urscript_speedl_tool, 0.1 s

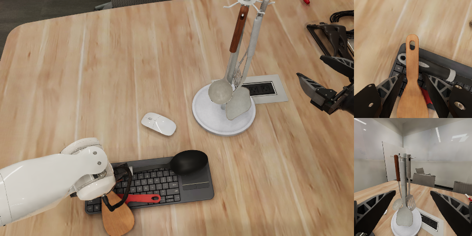R 294 475 434, -62 8 78, 79 0 62, 82. L -196 758 280, -10 96 25, 89 -2 46, 42. Camera 800, 0 84 55, 100 0 0

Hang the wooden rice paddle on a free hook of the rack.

speedl(in_tool([0.053, 0.059, -0.129, 0.08, -0.31, 0.03]), a=5) # right
rq_move(0) # right
speedl(in_tool([0.000, -0.003, -0.005, 0.00, 0.00, 0.00]), a=5) # left
rq_move(255) # left
